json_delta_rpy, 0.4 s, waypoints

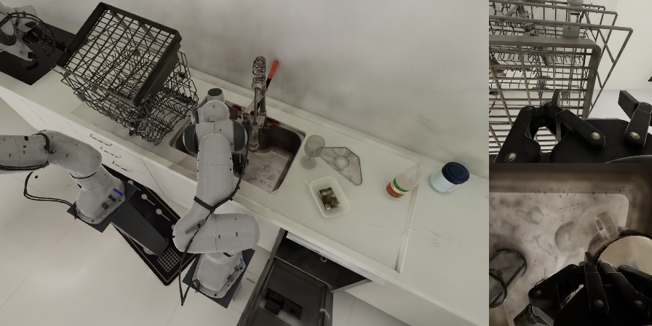R 611 80 92, 2 -1 -100, 100 -1 2, 6. L 352 653 638, 49 2 -87, 0 100 2, 89. Camera -160 -481 1370, 45 24 -86, 47 -88 0

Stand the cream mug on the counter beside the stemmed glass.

{"right": {"position": {"x": -14.3, "y": -8.2, "z": 55.2}, "rotation": {"roll": -0.2, "pitch": 0.2, "yaw": 1.0}, "grip": 0.00}}
